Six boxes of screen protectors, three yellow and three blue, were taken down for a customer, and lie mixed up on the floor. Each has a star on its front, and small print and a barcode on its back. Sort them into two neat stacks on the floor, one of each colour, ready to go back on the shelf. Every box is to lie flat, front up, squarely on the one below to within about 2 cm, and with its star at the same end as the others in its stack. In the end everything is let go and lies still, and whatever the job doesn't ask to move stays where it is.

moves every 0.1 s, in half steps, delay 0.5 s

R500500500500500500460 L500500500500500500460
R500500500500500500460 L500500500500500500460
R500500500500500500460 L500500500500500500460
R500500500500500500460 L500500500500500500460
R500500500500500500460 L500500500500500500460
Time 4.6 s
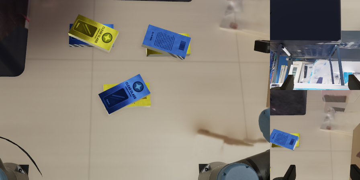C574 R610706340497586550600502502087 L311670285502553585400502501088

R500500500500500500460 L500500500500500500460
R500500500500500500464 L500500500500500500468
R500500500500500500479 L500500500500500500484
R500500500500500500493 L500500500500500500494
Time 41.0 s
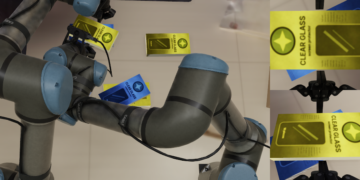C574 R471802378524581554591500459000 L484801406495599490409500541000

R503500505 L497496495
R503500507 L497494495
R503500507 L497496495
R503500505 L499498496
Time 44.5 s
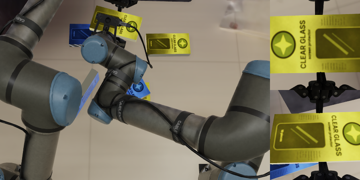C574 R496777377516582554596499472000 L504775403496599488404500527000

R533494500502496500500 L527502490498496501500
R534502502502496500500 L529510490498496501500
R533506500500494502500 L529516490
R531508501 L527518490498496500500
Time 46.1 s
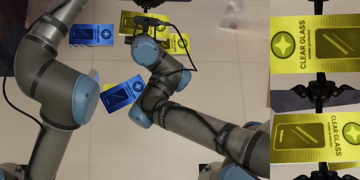C574 R525774373507584554599500488000 L528773401498599485401500512000

R529514499 L525524490498496500500
R529514499500496500500 L527524490
R527512500500496500500 L527522490498496501500
R527514500 L525522490
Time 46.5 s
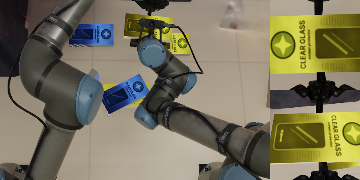C574 R529777373506584554599499490000 L532776400498599486400499510000

R527514500502496500500 L525522490498496500500
R529516501 L525524490498496500500
R529516501502496500500 L527522490
R529518501500496500500 L527522490498496501500
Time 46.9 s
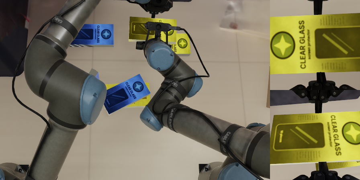C574 R535781372504584553600500493000 L536780400499599485400500507000

R527518498 L527522490
R527518498500496500500 L525522490498496500500
R527516498 L525522490
R527518500500496500500 L525522491498496500500
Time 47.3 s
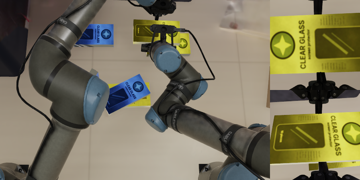C574 R539784372503584554600500495000 L540783399499599484400500504000

R527518500500496500500 L525524490
R527520500 L525524490498496501500
R527518500500496500500 L525524490
R527518500 L527524490498496500500
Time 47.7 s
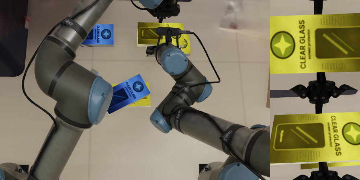C574 R543787371502585553600500497000 L544787399499599484400499502000

R527518498500496500500 L525524490498496500500
R527520498501496502500 L527524490
R525518500 L525522490498496501500
R516516500 L518520492
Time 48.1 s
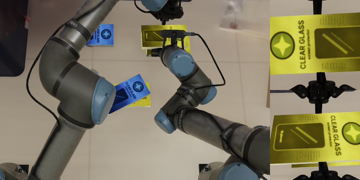C574 R548791371500585553600500500000 L547791398500599483400500500000

R508514502 L510518492
R502514500 L506516493
R501514502 L504516493
R502510500 L504514493
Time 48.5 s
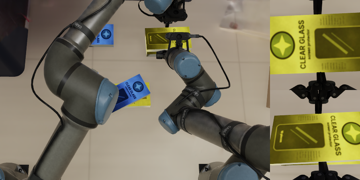C574 R553795370499585552600500503000 L551795398500599483400500497000

R502506500 L503512495
R502500499 L505506497
R501500494 L504504501
R501496488 L503500507
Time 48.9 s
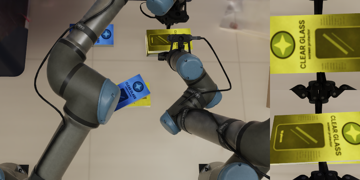C574 R555798370498585553600500503000 L553798398500598482400499496000

R500494482 L501498515
R502492484 L500498516
R500464490 L500470510
R500434498 L500438502
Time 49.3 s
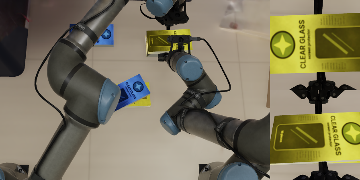C574 R555799370498585553600500503000 L553800397500598482400499496000

R498440501 L500446500
R500474502 L500478500
hold
hold
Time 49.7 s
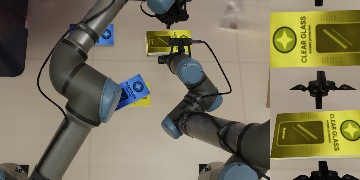C574 R555799368498585553600500503000 L554800399500598482400499496000

hold
R485478476500494498500 L477478476502494499500
R470456454502488499500 L454456452502490499500
R453436431502482500500 L433432427504484499500
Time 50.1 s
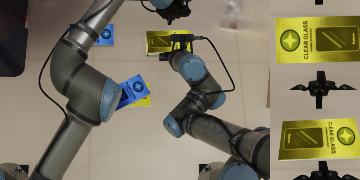C574 R555791367498585553600500503000 L554792400500598482400499496000

R451434429502482500500 L435422429504484499500
R448430426502482500500 L430424424504482501500
R449432428504484501500 L431422426502482500500
R449432428504484501500 L430426424504482501500
R449432428504482501500 L430424424504482501500
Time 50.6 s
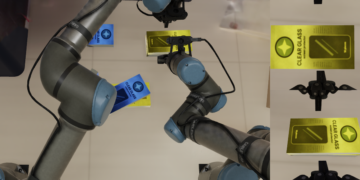C574 R551786362496585553600500508000 L548788394501598483400499492000

R463450448502486500500 L449444445504488501500
R476468470501492502500 L471464468502492500500
R492490490 L490488489
R497492497 L495492495
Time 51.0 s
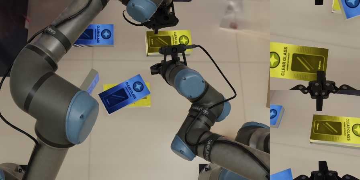C574 R543775351491584554598500518000 L538777382502599484402499482000

R500498500 L498496500
L500496502
L500496500
L500496500
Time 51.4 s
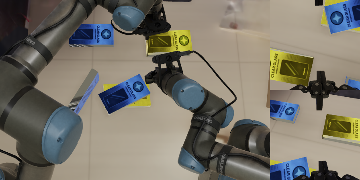C574 R536767341486583554597500526000 L528767372503599486403499474000

hold
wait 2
L497504497
L486516489500498500500
L473532475500492500500
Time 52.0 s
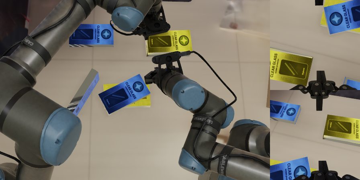C574 R536766340485583554596500526000 L527766371503599486404499474000

L458548461502488500500
L447560446502484500500
L436568433502484500500
L430572424502482500500
L429572419502484500500
L433566418502484500500
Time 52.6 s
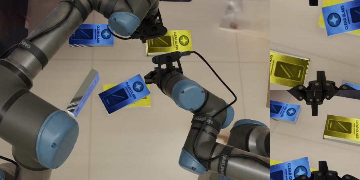C574 R536766340485583554596500526000 L524770368503599487404499471000

L440558426502486500500
L451544439502488500500
L468528462502492500500
L486512482
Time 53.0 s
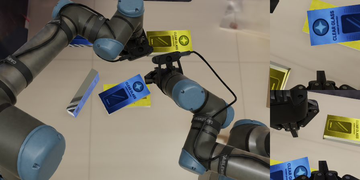C574 R536766340485583554596500526000 L513782356504599489408499461000

L497504495
hold
hold
hold
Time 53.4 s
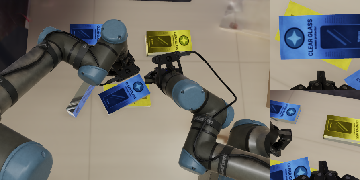C574 R536766340485583554596500526000 L502792343505599490411499454000

R486514490500498498500
R453552464500490498500
R419598427502480500500
R406626395504474501500
R417626382504472501500
R442604392504474501500
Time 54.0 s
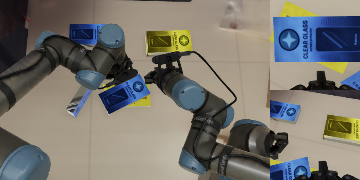C574 R535766340485583554596500526000 L501793342505599491412500453000

R469568425502482500500
R490530465502492500500
R498508491
hold
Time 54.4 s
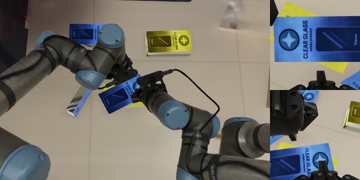C574 R522782327478582553593500538000 L501793342505599491412500453000

hold
hold
R500510500 L500508500
R500516500 L500514500
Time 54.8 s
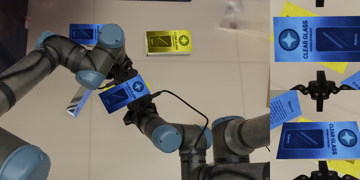C574 R516794314473581552588500547000 L501793342505599491412500453000

R502522500 L500520500
R502518500 L500518500
R502516500 L500518500
R500514500 L500514500
R500514500 L500514500
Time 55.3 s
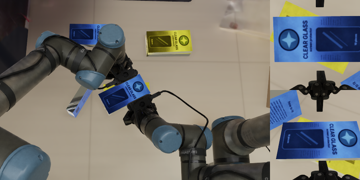C574 R516795314473581552588500547000 L501793342505599491412500453000

R502514500 L500512500
R502510500 L500510500
R500508500 L500508498
R500508502 L502508499
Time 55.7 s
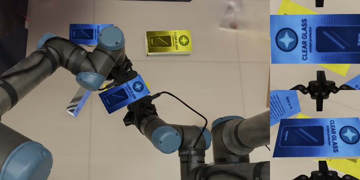C574 R516797314473581552588500547000 L501796342505599491412500453000

R499508504 L503508497
R501506502 L502506499
R500504502 L501504496
R497502503 L501504496
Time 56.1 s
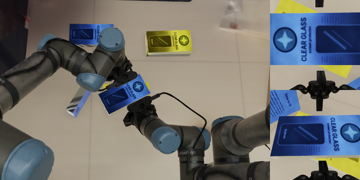C574 R516800314473581552588500547000 L501798342505599491412500453000

R497504505 L503504495
R497502505 L503502497
R499502504 L503502497
R497500503 L503502497
